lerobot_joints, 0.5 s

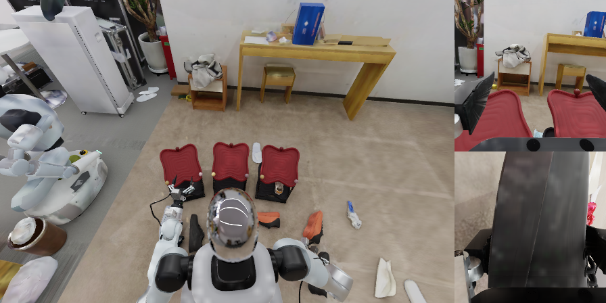R joints -75 45 0 70 80 -32 73, 53 -644 76, -29 -74 -61, -22 -57 79, 75. L joints 82 -64 -34 -124 -30 -4 0, 500 235 597, 96 -18 19, -20 -98 7, 94. Camera -128 24 1557, 64 -4 -77, -7 -100 0
{"right_j1.pos": -74.9, "right_j2.pos": 44.8, "right_j3.pos": -0.2, "right_j4.pos": 69.9, "right_j5.pos": 80.4, "right_j6.pos": -32.5, "right_j7.pos": 72.6, "right_grip.pos": 80, "left_j1.pos": 81.7, "left_j2.pos": -64.3, "left_j3.pos": -34.0, "left_j4.pos": -124.4, "left_j5.pos": -29.6, "left_j6.pos": -3.8, "left_j7.pos": -0.3, "left_grip.pos": 100}

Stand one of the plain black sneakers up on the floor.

{"right_j1.pos": -71.1, "right_j2.pos": 44.7, "right_j3.pos": -6.4, "right_j4.pos": 65.4, "right_j5.pos": 82.0, "right_j6.pos": -30.0, "right_j7.pos": 70.6, "right_grip.pos": 100, "left_j1.pos": 81.7, "left_j2.pos": -64.3, "left_j3.pos": -34.0, "left_j4.pos": -124.4, "left_j5.pos": -29.6, "left_j6.pos": -3.8, "left_j7.pos": -0.3, "left_grip.pos": 100}
